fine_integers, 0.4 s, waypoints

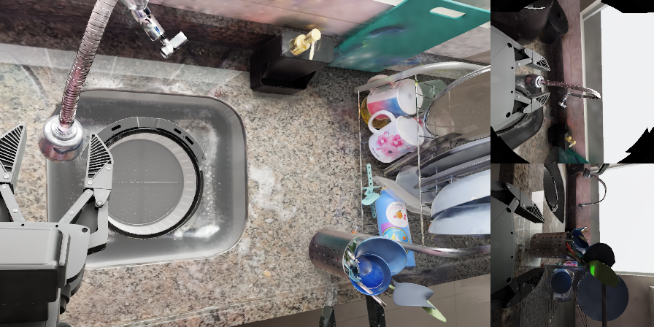R 193 -327 75, 99 7 -7, 7 -100 0, 108. L 491 227 280, 83 -9 -55, -10 -99 1, 61. Camera 452 205 700, 3 -41 -91, -2 -91 41
19339,-32704,7459,-22663,-838,-21085,10800,49122,22736,27970,27115,-1374,14671,6083

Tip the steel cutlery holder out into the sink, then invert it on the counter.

19539,-32708,7459,-22644,-875,-21043,10800,47919,22557,28570,27112,-1392,14709,6000
